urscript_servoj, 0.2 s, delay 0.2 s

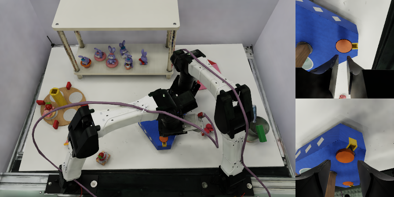R joints 25 117 101 -75 0 53, 323 -128 99, 1 0 -100, -48 -88 0, 50. L joints -65 115 106 -67 5 23, 174 -68 120, 3 -25 -97, -100 -2 -2, 16. Camera -178 -6 942, 53 1 -85, 1 -100 -1
servoj([0.4323, 2.0372, 1.7703, -1.3094, 0.0020, 0.9283]) # right
rq_move(103) # right
servoj([-1.1414, 2.0150, 1.8458, -1.1610, 0.0790, 0.4080]) # left
rq_move(205) # left

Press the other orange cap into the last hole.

servoj([0.4299, 1.9902, 1.7681, -1.3187, -0.0021, 0.9262]) # right
rq_move(207) # right
